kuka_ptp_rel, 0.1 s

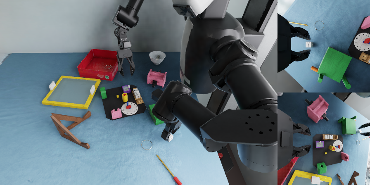R joints -134 -39 158 -113 -58 1 37, 375 -153 67, -12 39 -91, 96 29 0, 44. L joints 61 96 43 -149 121 64 49, 167 254 25, 5 -5 -100, -74 -67 0, 45. Camera 315 703 724, -1 -73 -68, -100 1 0

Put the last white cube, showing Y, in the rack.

R: GRIP(44.0)
L: PTP_REL {A1 -0.01, A2 -0.17, A3 -0.01, A4 -0.05, A5 -0.40, A6 0.12, A7 -0.31}
L: GRIP(0.0)
